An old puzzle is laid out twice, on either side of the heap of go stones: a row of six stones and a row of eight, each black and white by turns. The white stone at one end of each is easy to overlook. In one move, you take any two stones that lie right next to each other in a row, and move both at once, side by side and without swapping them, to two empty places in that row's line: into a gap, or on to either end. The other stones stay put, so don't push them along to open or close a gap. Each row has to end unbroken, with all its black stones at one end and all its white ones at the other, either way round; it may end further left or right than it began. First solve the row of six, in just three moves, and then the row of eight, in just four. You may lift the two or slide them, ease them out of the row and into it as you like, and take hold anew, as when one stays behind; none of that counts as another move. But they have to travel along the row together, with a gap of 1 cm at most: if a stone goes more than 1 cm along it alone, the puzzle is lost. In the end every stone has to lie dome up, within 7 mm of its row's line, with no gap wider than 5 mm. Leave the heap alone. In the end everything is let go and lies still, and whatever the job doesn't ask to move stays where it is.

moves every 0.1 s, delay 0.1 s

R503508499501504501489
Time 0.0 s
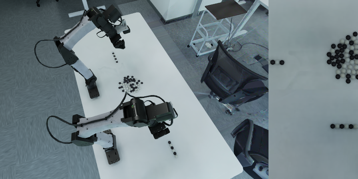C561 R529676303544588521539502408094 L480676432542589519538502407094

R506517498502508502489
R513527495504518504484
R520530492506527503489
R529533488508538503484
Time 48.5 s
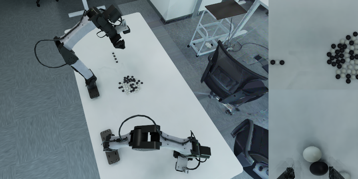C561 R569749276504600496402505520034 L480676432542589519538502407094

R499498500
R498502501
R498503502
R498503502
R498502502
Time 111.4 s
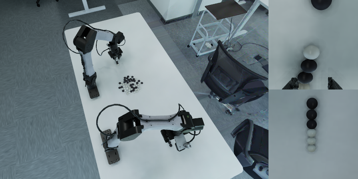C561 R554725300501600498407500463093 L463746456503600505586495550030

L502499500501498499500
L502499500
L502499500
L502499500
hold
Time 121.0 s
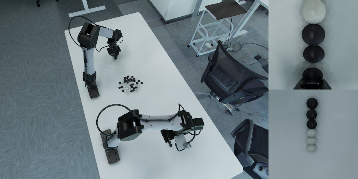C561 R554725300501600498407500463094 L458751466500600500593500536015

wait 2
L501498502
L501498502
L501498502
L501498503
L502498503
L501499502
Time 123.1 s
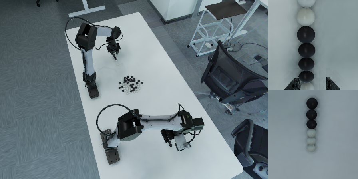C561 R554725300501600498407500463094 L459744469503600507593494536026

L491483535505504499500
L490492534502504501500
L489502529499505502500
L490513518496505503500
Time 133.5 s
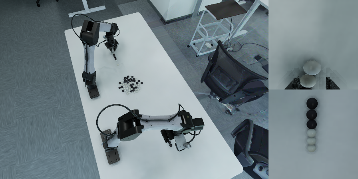C561 R554725300501600498407500463094 L453749482500600501584499554026

L500486507505498498500
L499487507504498498500
L500487507504499498500
L501487506504499498500
L501487506504499498500
L501487506504499498500
L501487506504499498500
L501487506504499498500
L501488506504499498500
L501489506504499498500
L501491505503499499500
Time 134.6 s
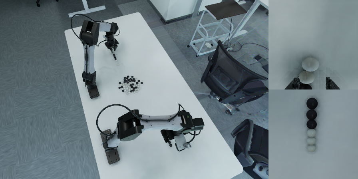C561 R554725300501600498407500463094 L453748482501600502584498553026

L501496503
L501499502
L501499502
L501499502
L501499502
L501499502
L501499502
L501499502
L501499502
L501499502
L501499502
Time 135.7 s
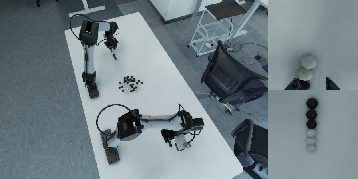C561 R554725300501600498407500463094 L453746483501600504584497554026

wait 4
L499505498499500500500
L497510498497500501500
L496514497496500501500
L495517496495500502500
L495519495495500502500
L495521495494500502500
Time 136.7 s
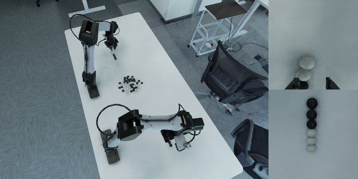C561 R554725300501600498407500463094 L453746483502600504584496554026

L495520495494500502500
L495519495495500502500
L496517495495500502500
L496515496496501501500
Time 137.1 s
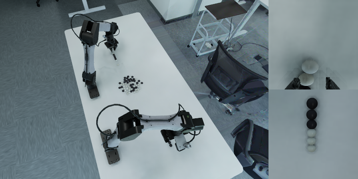C561 R554725300501600498407500463094 L453748483501600502584498554026

L496514496496501501500
L496514496496501501500
L496514496496501501500
L497514496496501501500
L497512496497501501500
L499508497
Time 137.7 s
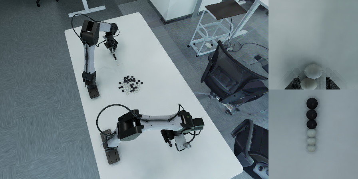C561 R554725300501600498407500463094 L452751482500600500584500555026

L500503498
L500503499
L500503499
L500502498
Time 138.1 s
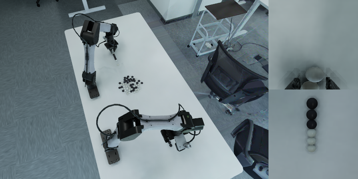C561 R554725300501600498407500463094 L452751482500600499584501554026

L499502498
L499502497
L499502497
L499502498
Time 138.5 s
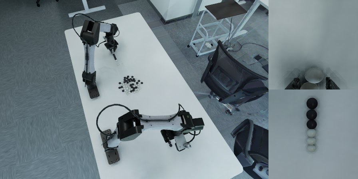C561 R554725300501600498407500463094 L452752482500600499584500554026

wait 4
L500501499
hold
hold
hold
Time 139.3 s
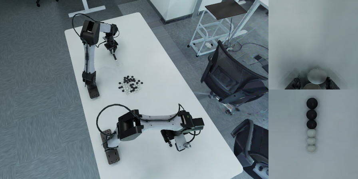C561 R554725300501600498407500463094 L452752482500600499584501554026

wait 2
L501499500
L501499500500500500485
L501499500500500500485
L500499500500500500493
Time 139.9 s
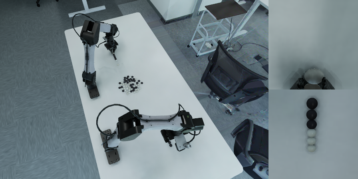C561 R554725300501600498407500463094 L452752482500600499584501554017

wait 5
L502492502502500499500
L504485504504500499500
L508474506507500497500
L512464508510500496500
L512457509512499495500
L513455509512499495500
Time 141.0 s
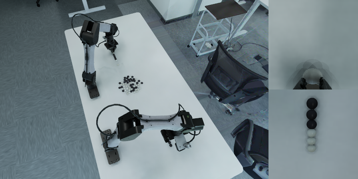C561 R554725300501600498407500463094 L452750483501600502584498554015

L511466506509499496500
L508477504506499498500
L506482503504498498500
L505483503504498498500
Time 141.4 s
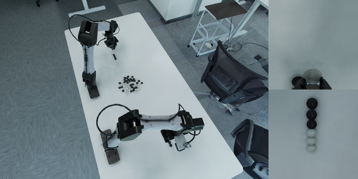C561 R554725300501600498407500463094 L454744484503600507584494553015

L505482503504498498500
L505483503504499498500
L505484503504499498500
L504487503503499499500
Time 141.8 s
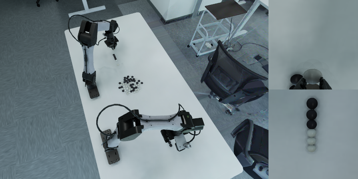C561 R554725300501600498407500463094 L455742484503600509584492554015

L502492502
L501497502
hold
hold
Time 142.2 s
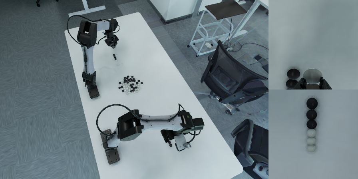C561 R554725300501600498407500463094 L455740484504599511583490555015

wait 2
L502500493501501500500
L505500485501502499500
L508500474501504499500
L509503467501506499500
